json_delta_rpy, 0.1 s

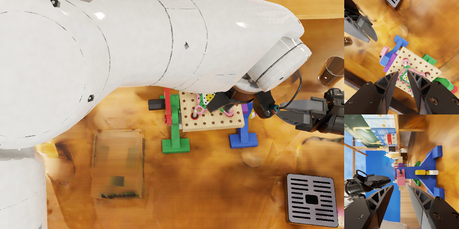R 389 -233 127, 24 97 0, 0 0 -100, 35. L 398 -98 191, 21 -3 -98, -57 81 -14, 31. Camera 94 39 784, 42 -1 -91, -4 -100 0

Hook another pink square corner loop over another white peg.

{"right": {"grip": 0.40}, "left": {"position": {"x": 2.2, "y": 1.7, "z": 0.3}, "rotation": {"roll": 0.2, "pitch": -2.6, "yaw": -3.3}}}
